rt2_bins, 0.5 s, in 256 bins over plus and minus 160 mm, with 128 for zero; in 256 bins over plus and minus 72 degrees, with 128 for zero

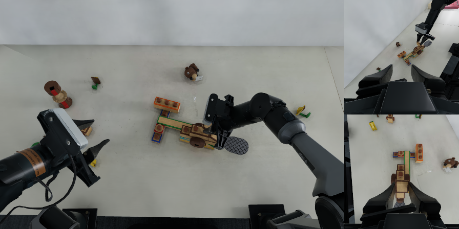R 281 -106 157, 14 48 -86, 96 -27 1, 31. L 175 166 368, 62 -45 -64, -73 -62 -27, 45. Camera 2 2 849, 42 1 -91, 1 -100 0

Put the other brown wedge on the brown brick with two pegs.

0 128 128 129 128 128 128 255 128 128 128 128 128 128 138
